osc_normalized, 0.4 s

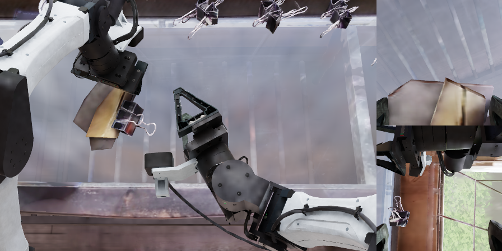R 268 28 171, 87 48 -10, 8 5 100, 91. L 383 169 30, -3 -8 -100, -38 -92 9, 87. Camera -1 -7 864, 33 4 -94, 1 -100 -4

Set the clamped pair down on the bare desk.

[0.000, 0.002, 0.000, 0.002, 0.004, 0.000, -0.87, -0.004, -0.001, 0.014, 0.000, 0.000, 0.000, -1.00]
